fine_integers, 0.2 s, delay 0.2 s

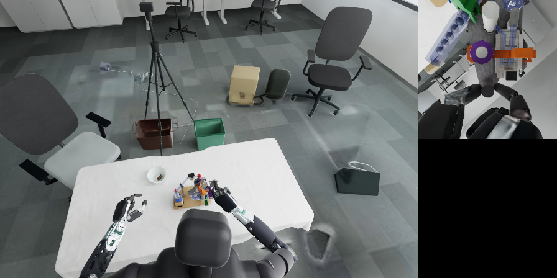R 387 -88 231, 94 29 -18, -10 74 66, 18, tips 17 20 127, 21 69 146, 6 38 86, -11 34 83, -29 33 81. L 347 270 244, 72 -58 -39, 70 54 47, 24, tips -34 11 128, -33 68 144, -11 34 84, 6 36 82, 22 39 80. Camera -67 -34 1186, 63 -3 -78, -5 -100 0
38725,-8830,23082,3946,17723,7520,1762,1668,2046,12714,2082,6919,14586,583,3838,8628,-1130,3433,8282,-2859,3268,8084,34674,26968,24417,11306,16174,-926,2355,-3448,1120,12846,-3292,6774,14439,-1150,3440,8439,608,3619,8227,2195,3854,7958

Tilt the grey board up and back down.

38346,-6198,24952,1665,18165,4559,0,1668,2043,12715,2082,6898,14582,583,3839,8627,-1130,3433,8281,-2859,3268,8083,34664,26980,24407,11304,16178,-924,3063,-3446,1191,12845,-3276,6715,14430,-1150,3440,8439,608,3619,8227,2195,3854,7958
